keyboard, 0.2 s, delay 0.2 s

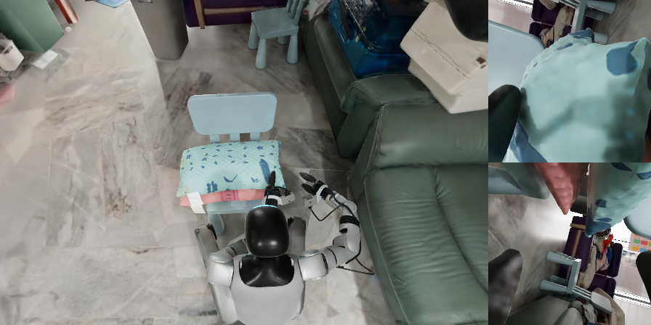R 224 1001 538, -66 26 70, -24 -96 13, 78. L 101 977 531, 17 5 99, 21 98 -8, 72. Camera 1418, -2 85 53, 100 3 0

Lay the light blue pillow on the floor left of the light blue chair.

L> x43
